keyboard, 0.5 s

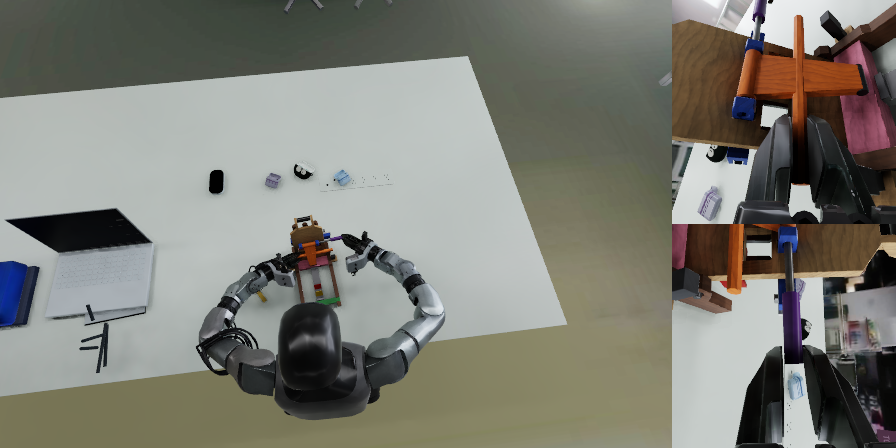R 26 981 351, -77 31 56, -7 -91 40, 12. L -122 1015 300, 77 30 56, 13 79 -60, 9. Camera 1083, 0 93 38, 100 0 0

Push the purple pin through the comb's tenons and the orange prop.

R> a11 s2 x5 L> a2 w1 x9
